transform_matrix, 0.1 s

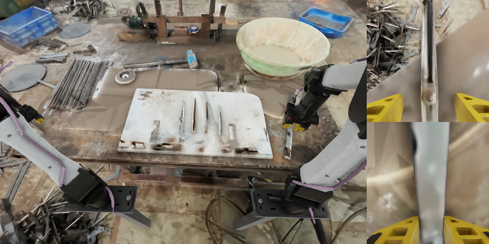R 271 -373 14, 0 0 -100, -36 -93 0, 22. L 261 651 14, 8 15 -99, 85 -52 -1, 47. Camera -124 8 607, 57 4 -82, 3 -100 -3
right matrix: 0.933 -0.360 -0.002 0.271 -0.360 -0.933 0.002 -0.373 -0.003 -0.002 -1.000 0.014; gripper: 0.022
left matrix: 0.513 0.854 0.081 0.261 0.841 -0.520 0.149 0.651 0.170 -0.008 -0.985 0.014; gripper: 0.047

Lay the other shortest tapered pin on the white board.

right matrix: 0.933 -0.360 -0.004 0.271 -0.360 -0.933 0.002 -0.373 -0.004 0.000 -1.000 0.014; gripper: 0.000
left gripper: 0.003
